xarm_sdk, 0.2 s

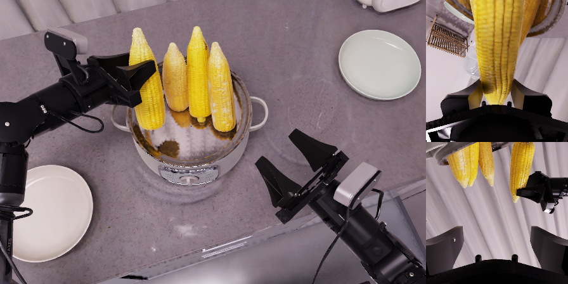R 293 -188 245, 91 40 6, -40 86 31, 81. L 503 -16 260, 43 -85 -30, 76 52 -38, 43. Camera 146 -22 770, 34 -12 -93, -31 -95 1
right.set_servo_cartesian([293.4, -187.9, 245.1, 79.1, 71.3, 103.4])
right.set_gripper_position(800)
left.set_servo_cartesian([502.6, -15.8, 260.2, -128.5, 60.7, 172.0])
left.set_gripper_position(422)

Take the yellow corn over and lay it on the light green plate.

right.set_servo_cartesian([324.3, -132.3, 259.3, 76.9, 64.3, 114.4])
right.set_gripper_position(751)
left.set_servo_cartesian([460.4, -15.3, 297.3, -121.2, 55.8, 181.3])
left.set_gripper_position(0)
